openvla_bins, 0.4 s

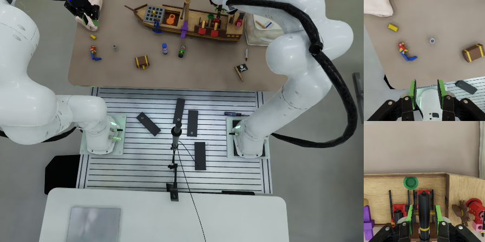R 194 -576 1028, 2 7 100, 98 19 -3, 36. L -397 -434 881, -1 25 97, 98 19 -4, 38. Camera 1003, 1 -25 -97

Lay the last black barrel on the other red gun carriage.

127 140 162 128 128 128 0 128 128 128 128 128 128 112
